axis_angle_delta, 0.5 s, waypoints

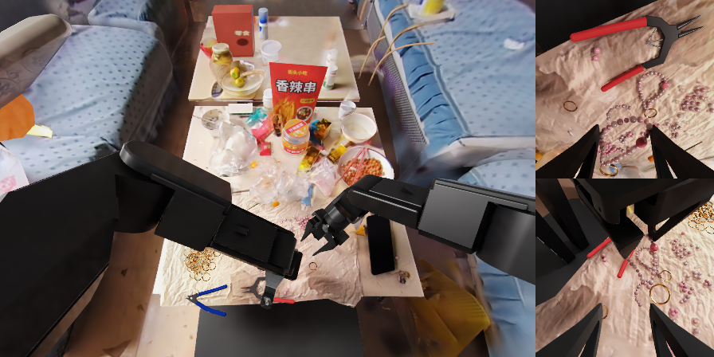R 384 -82 115, -43 59 -69, 79 61 3, 45. L 341 3 96, 9 -4 -100, 32 95 -1, 49. Base. Camera 216 27 771, 50 1 -87, 0 -100 -1

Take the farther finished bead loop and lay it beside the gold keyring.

right position: 1.5 1.8 0.1; rotation: 0.00 -0.04 1.00 4.4; gripper: 4.6
left position: -0.1 0.3 0.2; rotation: -0.05 -0.03 -1.00 3.5; gripper: 3.8
base: 0.0 0.0 0.0
